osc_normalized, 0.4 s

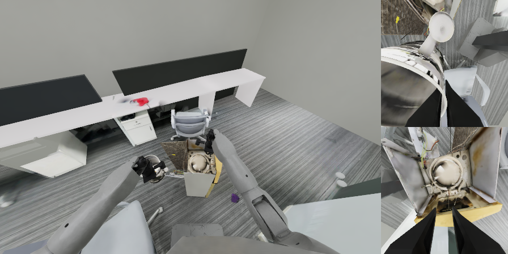R 583 -70 963, 2 8 -100, 96 -28 0, 34. L 400 307 960, 2 -8 -100, -90 -44 2, 7. Base. Camera 159 59 1689, 69 0 -73, 0 -100 0

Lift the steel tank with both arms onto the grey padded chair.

[-0.066, 0.001, -0.115, -0.057, 0.069, 0.060, 0.24, -0.237, 0.289, -0.163, -0.010, 0.001, 0.268, 1.00, 0.000, 0.000, 0.000]
